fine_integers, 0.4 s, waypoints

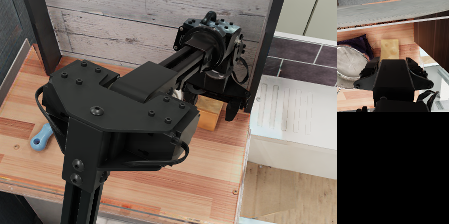R 362 -97 46, 0 0 -100, -14 -99 0, 50. Camera -6 -107 618, 51 11 -85, 20 -98 0
36194,-9688,4627,31337,-2199,7,5039

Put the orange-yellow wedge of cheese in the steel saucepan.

36165,-10095,3426,31395,-1916,-275,5100
